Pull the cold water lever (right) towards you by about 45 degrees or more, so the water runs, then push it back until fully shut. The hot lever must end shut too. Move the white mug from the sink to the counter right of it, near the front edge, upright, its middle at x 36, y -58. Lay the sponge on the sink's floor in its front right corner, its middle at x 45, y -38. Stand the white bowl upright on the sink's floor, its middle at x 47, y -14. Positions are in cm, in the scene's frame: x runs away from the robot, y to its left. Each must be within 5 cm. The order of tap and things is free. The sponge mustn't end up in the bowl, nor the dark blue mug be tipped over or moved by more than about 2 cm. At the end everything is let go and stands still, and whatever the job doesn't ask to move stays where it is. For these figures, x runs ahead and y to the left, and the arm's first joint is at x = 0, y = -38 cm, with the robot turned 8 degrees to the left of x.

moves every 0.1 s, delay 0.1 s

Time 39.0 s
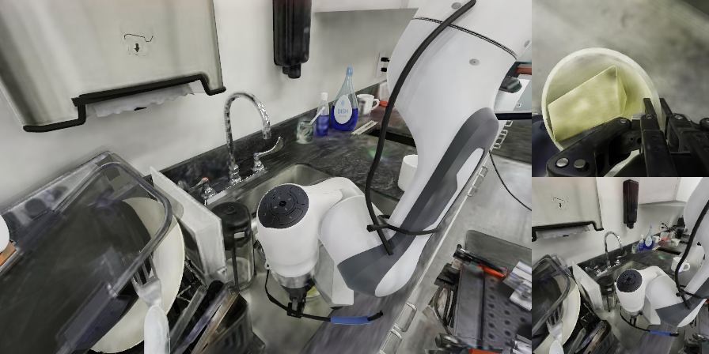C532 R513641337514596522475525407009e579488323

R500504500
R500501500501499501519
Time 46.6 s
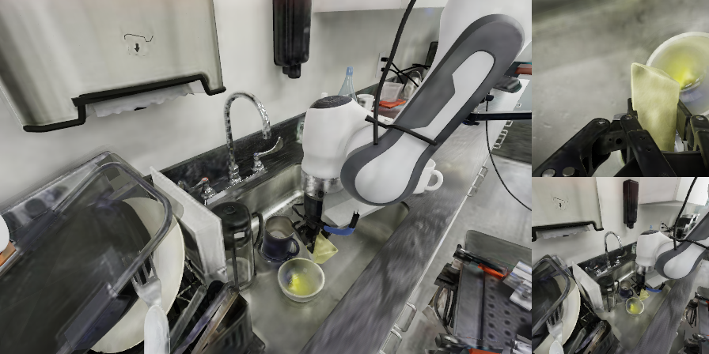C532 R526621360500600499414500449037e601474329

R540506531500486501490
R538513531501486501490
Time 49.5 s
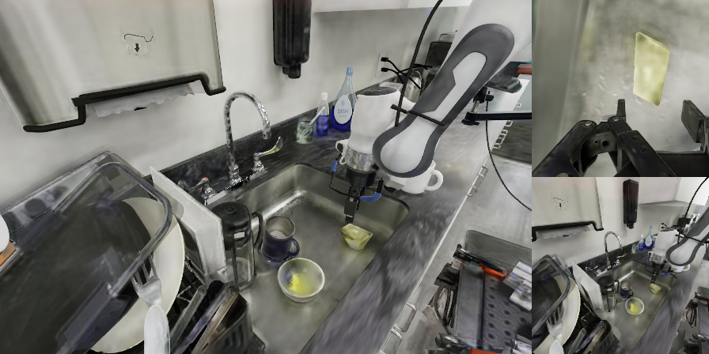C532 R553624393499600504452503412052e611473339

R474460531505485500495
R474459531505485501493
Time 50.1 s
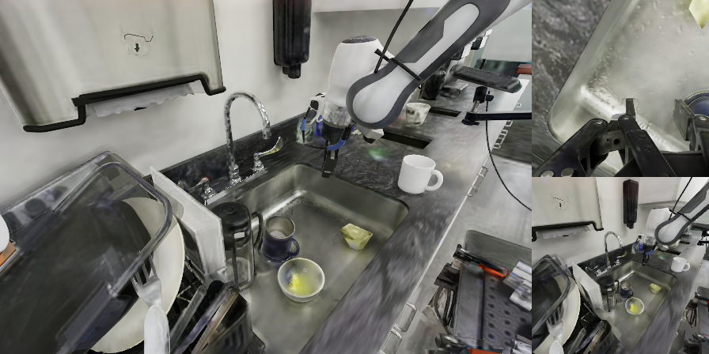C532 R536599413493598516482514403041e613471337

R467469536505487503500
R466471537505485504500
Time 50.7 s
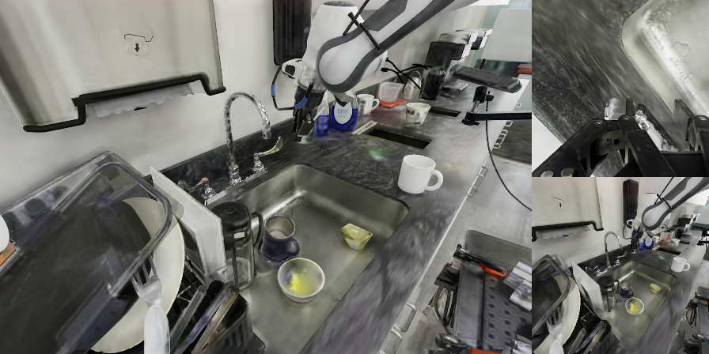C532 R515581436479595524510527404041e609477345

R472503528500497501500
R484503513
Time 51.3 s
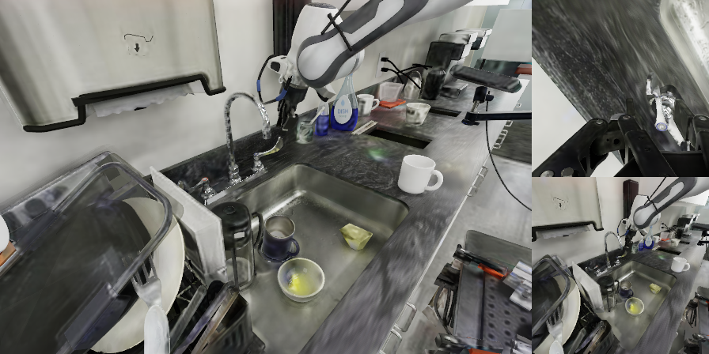C532 R506581445476594524514528405041e604484352

hold
hold
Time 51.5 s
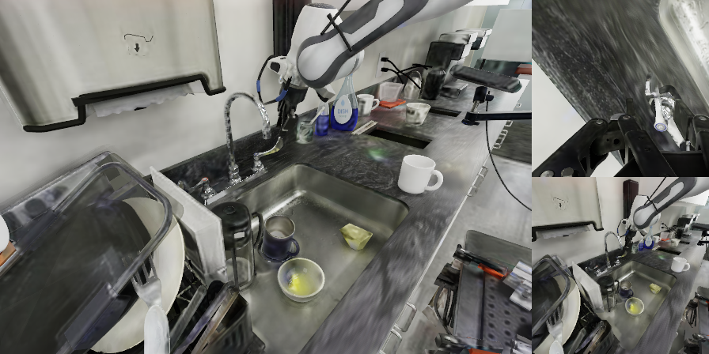C532 R506581445476594524514528405041e604484352

hold
R497509503
R494519505
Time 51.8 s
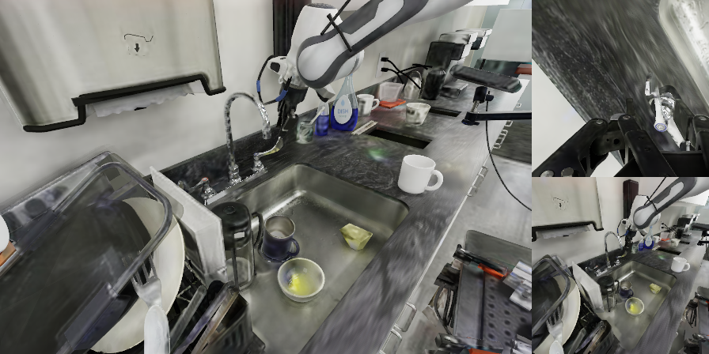C532 R506582445476594524514528405041e604484352

R491530507500500500493
R490532508500500501493
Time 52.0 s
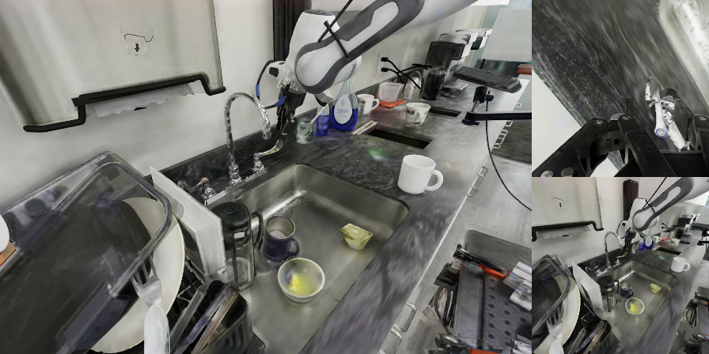C532 R505588446476594523514527405039e602487355

R493524506500500501491
R496517505
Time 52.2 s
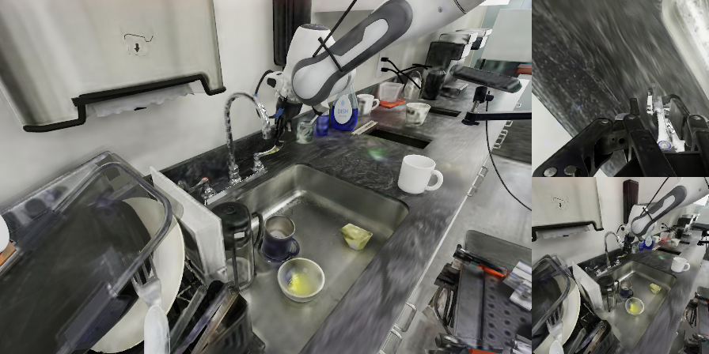C532 R503593447476594523514527405034e600490356

R499507500500502501494
R500501496499505502500
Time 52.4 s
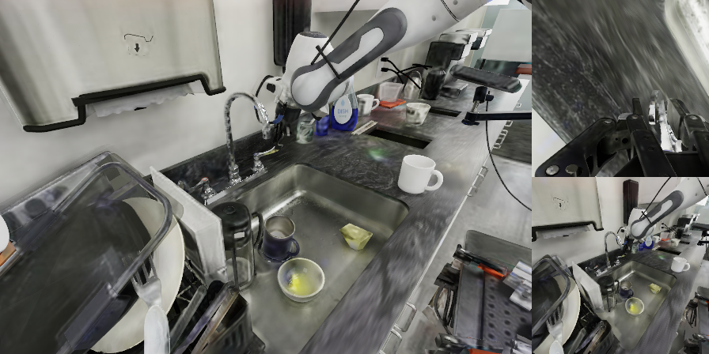C532 R503596448476594523514527405029e599491357

R502499490497509503495
R505499486495512504500
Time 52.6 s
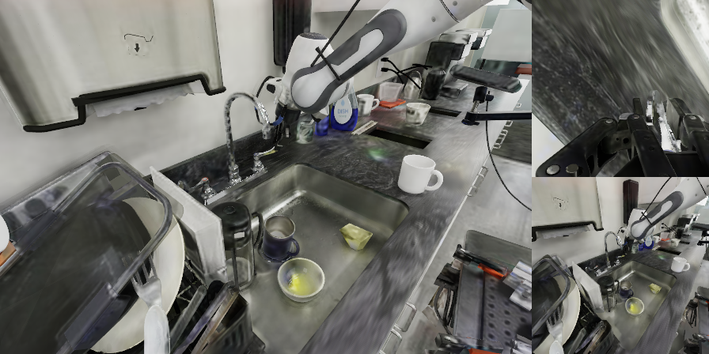C532 R503596447475594523508526404027e599491357

R504500483494514505500
R503501481493515506500
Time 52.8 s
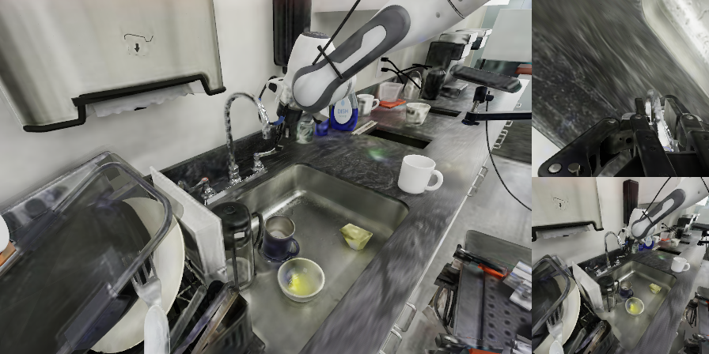C532 R504596444475594522498523403024e600489355

R501501481493515506500
R500500481494515505500
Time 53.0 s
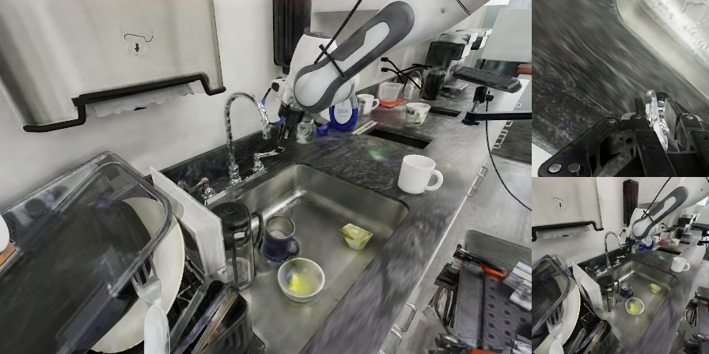C532 R504596439473594520483516403024e600487353

R498500481494515505500
R497500480493515505500
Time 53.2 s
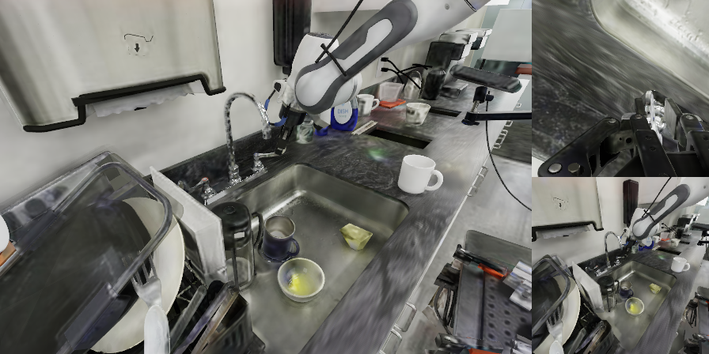C532 R504596435472594519472511405024e600485351

R495500482493515505500
R494500484493515504500
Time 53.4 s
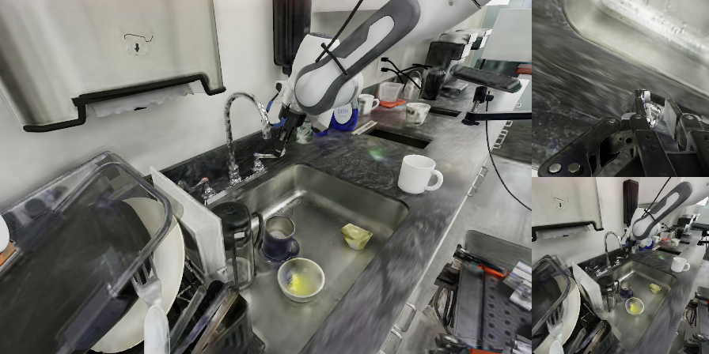C532 R503596433471594518464506407024e600485350

R492500485494513504500
R493500487494512503500
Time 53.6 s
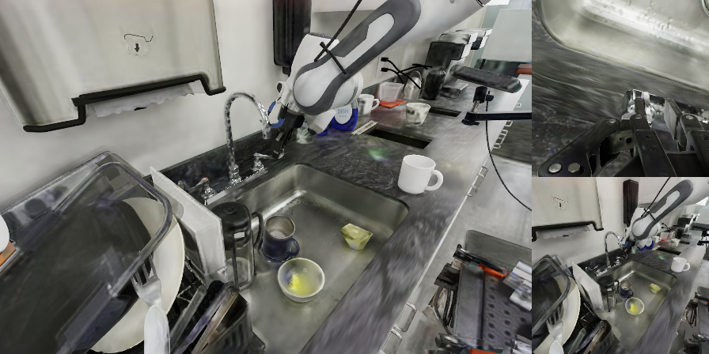C532 R502596429470594516454501411024e600484349

R495500491495509502500
R496500492496507502500
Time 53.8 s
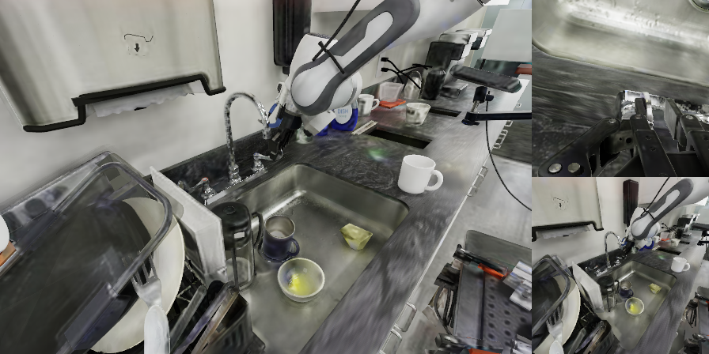C532 R500596427470594515446496416024e599484348

R497500496498504501500
hold
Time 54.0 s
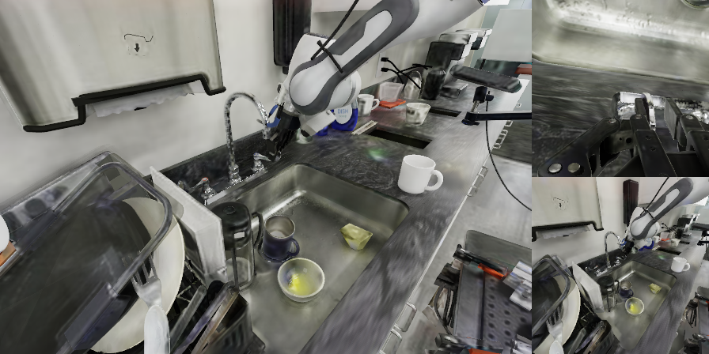C532 R500596426469594514443494418024e599484347

hold
hold
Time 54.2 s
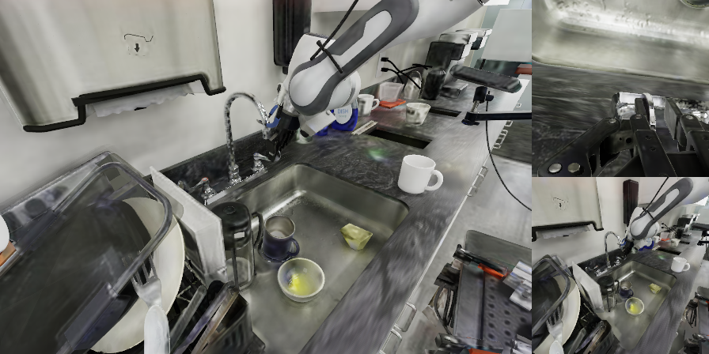C532 R500596426469594514443494418024e598484347

hold
R501500501501497500500
R502500503503494499500
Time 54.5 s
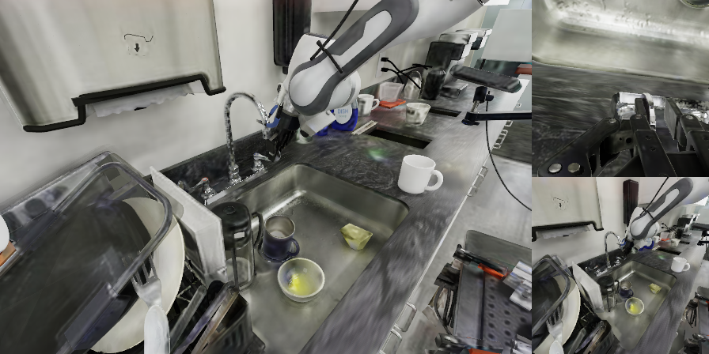C532 R500596426469594514443494418024e598484347

R505500506505490498500
R506500508506488497500
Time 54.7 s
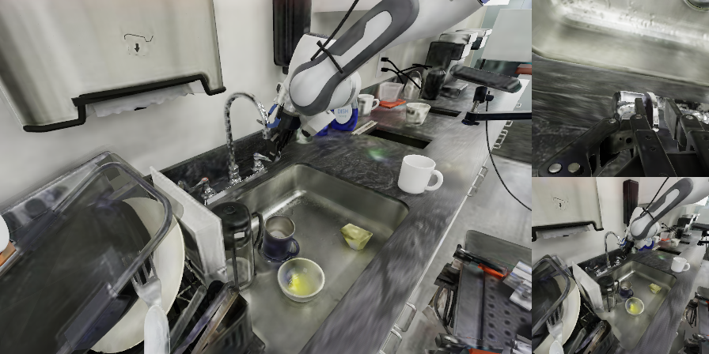C532 R500596427470594515448497415024e599484347

R507500511506486497500
R507500513507485496500
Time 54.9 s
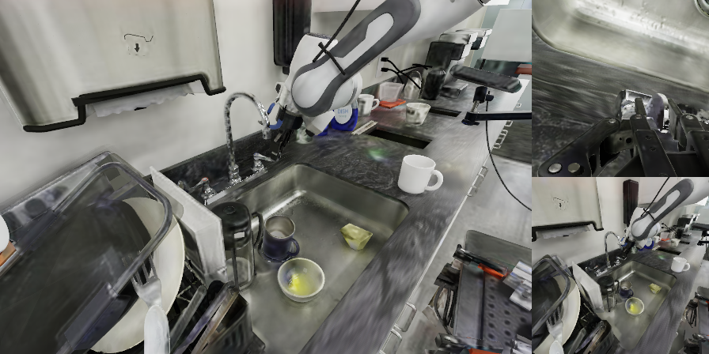C532 R502596429471594517456502410024e599484348

R506500516507484496500
R505501517507485496500
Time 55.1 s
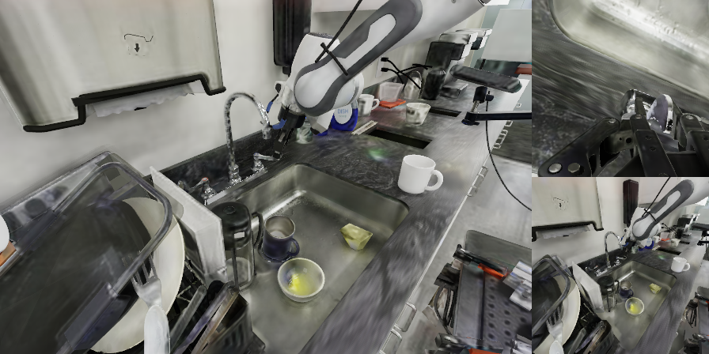C532 R503595431472594518467508406024e600484349

R503501518506485496500
R502501519506485495500
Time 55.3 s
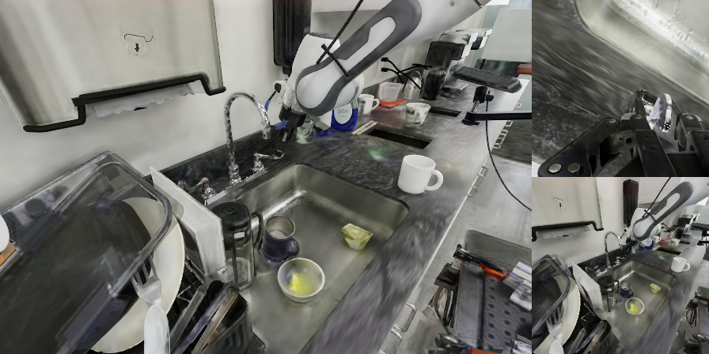C532 R505596436473594521481516403024e600485351

R499501518506485495500
R498500518506485495500
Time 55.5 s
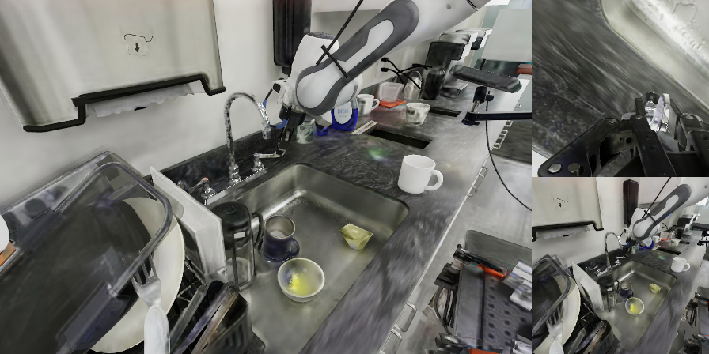C532 R505596438474594521490519402024e600486352

R497500515505487496500
R497500514504489497500
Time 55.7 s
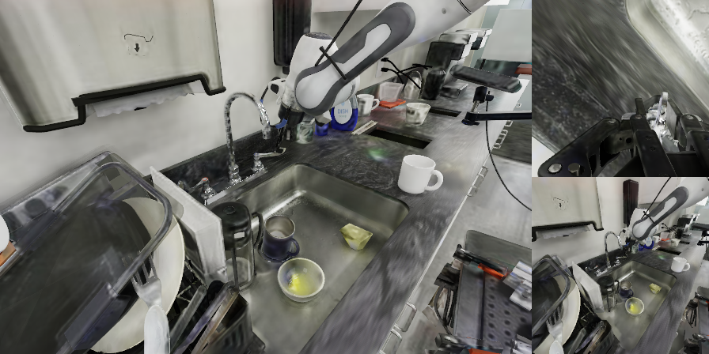C532 R505596442475594523501524403024e600488354

R497500510503492498500
R498501507502494498500
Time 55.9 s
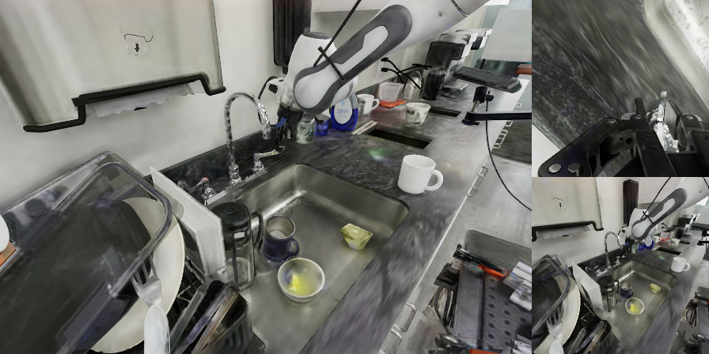C532 R504596444475594524508527404024e599489355

R498501503500497499500
R499501502
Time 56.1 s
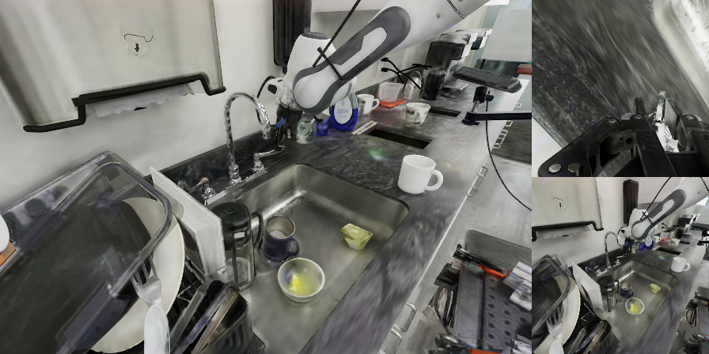C532 R504596445476594524512528405024e599490355

hold
hold
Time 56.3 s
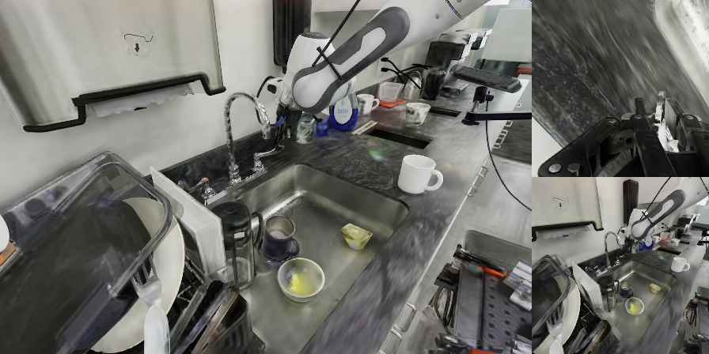C532 R504596445476594524512527405024e599490356

R498500503
R497500506
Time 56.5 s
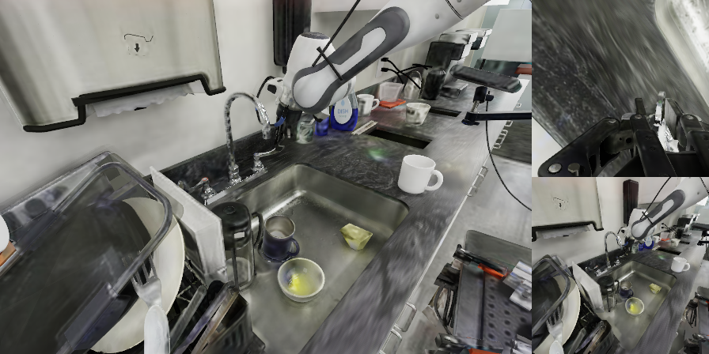C532 R504596446476594524512527405024e599490356

R496500507
R496500507
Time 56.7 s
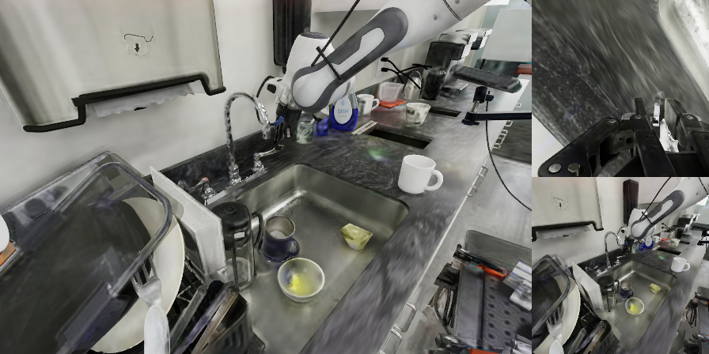C532 R503596447476594524512527405024e599491357

R496500506
R496500506
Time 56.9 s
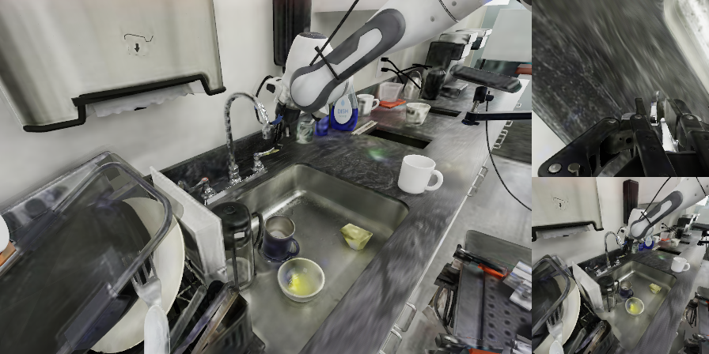C532 R503596448476594523512527404024e598492357

R495500508
R500500500500500500500
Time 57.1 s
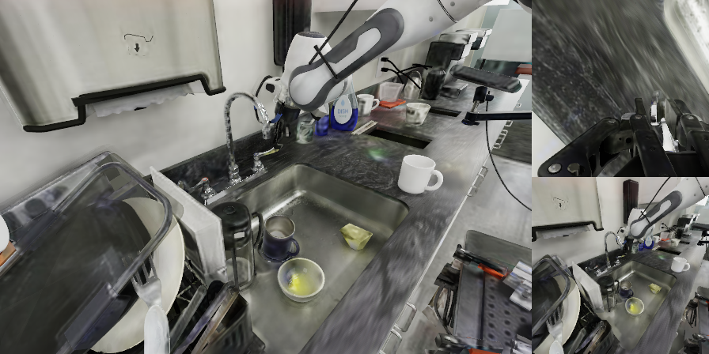C532 R503596448477595522513526404024e598492357

hold
hold
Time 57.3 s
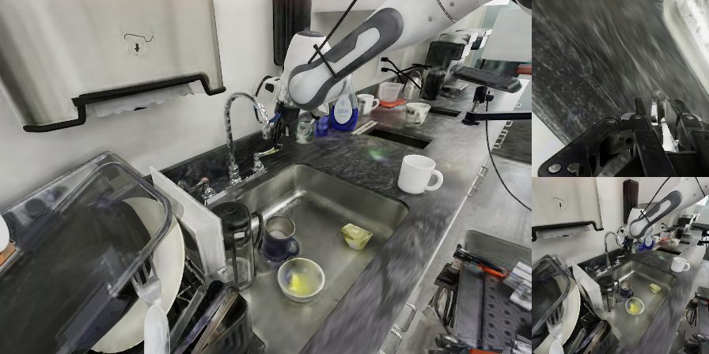C532 R503596448477595522513526404024e598492357

hold
hold
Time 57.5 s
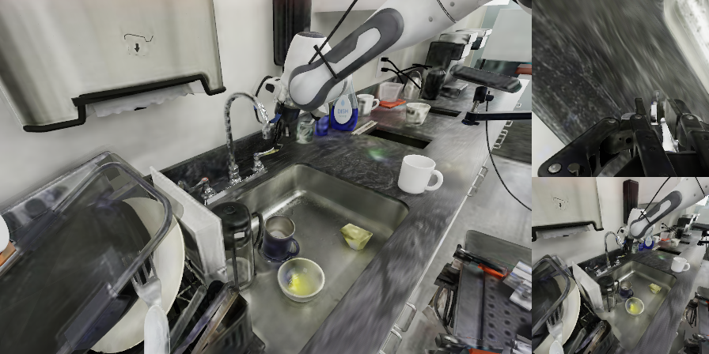C532 R503596448477595523513526404024e598492357

R502491499500500500509
R503483498500500500509
R510469491499500499520
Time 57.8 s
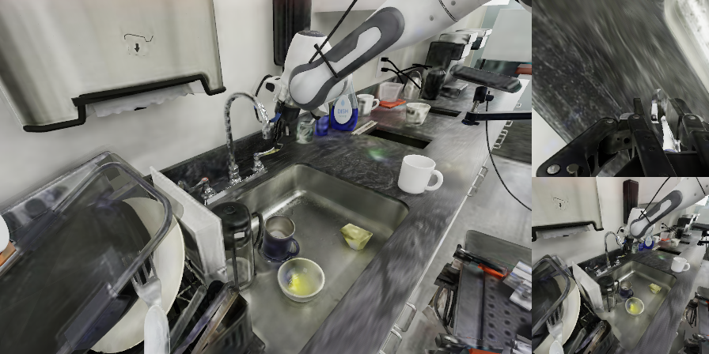C532 R503594448476594523513527404030e599491357

R515463484499500499514
R519470479499500500532
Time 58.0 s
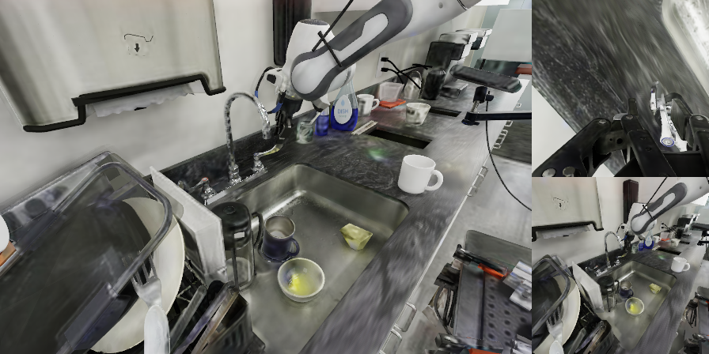C532 R505587446477595523512526404041e601487354

R518483479499500501522
R515495483499499501521
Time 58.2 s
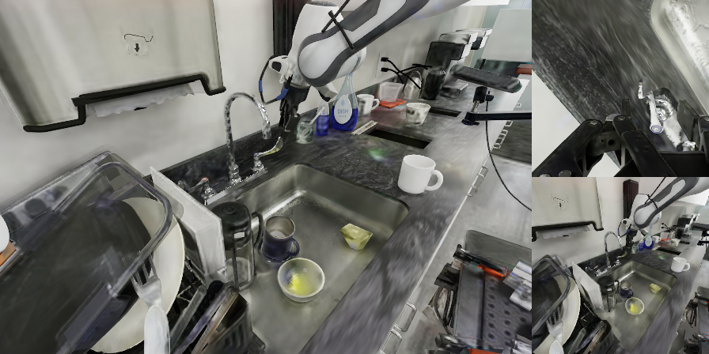C532 R510580441477595523512526404056e605481349

R511494488500499501512
R508494490
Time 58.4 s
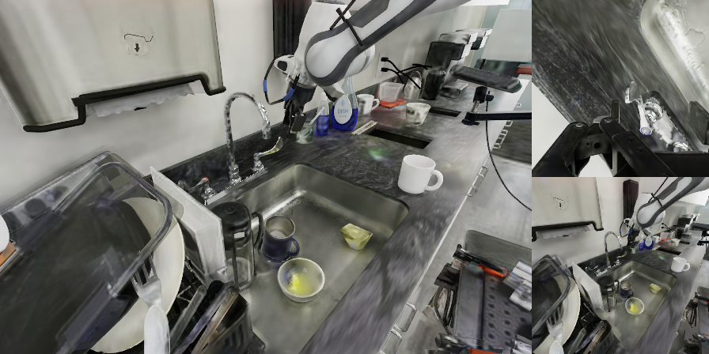C532 R512579439477595523512526404069e607478346

R506495492500500500512
R505497493500500500512
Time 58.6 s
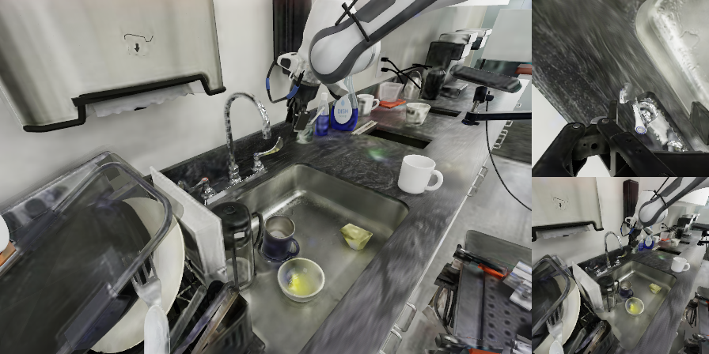C532 R514578438477595523513526404068e608477345

R506497494500500500512
R506497494
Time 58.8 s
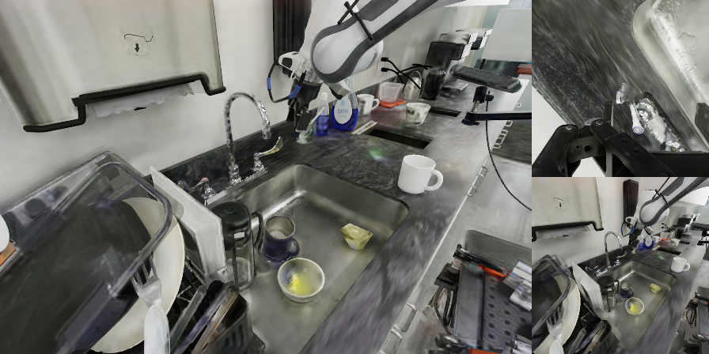C532 R515578436477595523512526404078e609476344

R505497494
R504497494
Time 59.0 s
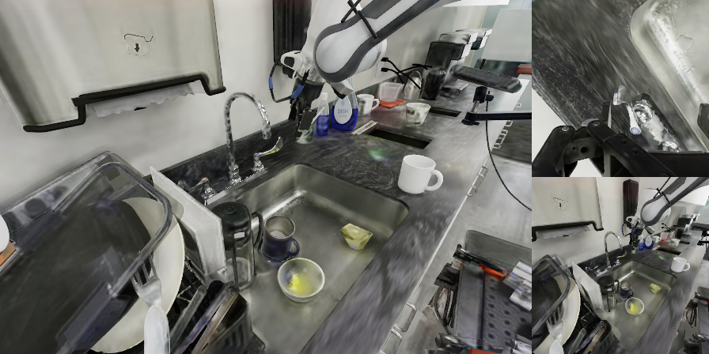C532 R516577436477595523512526404080e610475343

R504497494
R502499496
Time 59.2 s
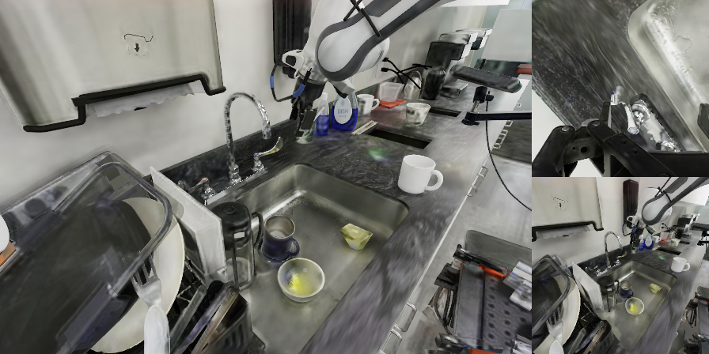C532 R517576434477595523512526404080e611474342

R501500498
R499500499
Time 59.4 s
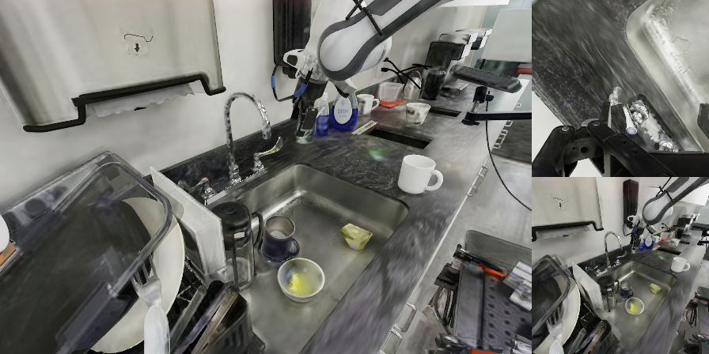C532 R517576434477595523512526404080e611474341

hold
hold
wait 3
